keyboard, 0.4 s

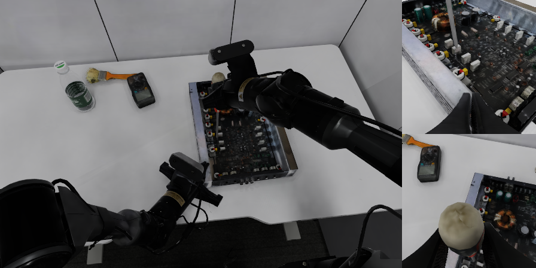R 40 462 366, -36 70 62, 90 8 44, 28. L 7 638 257, 47 45 76, 85 0 -53, 0. Camera 700, 0 87 49, 100 0 0

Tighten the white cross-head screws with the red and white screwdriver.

R> a6 f2 w2 i1 q15 x28
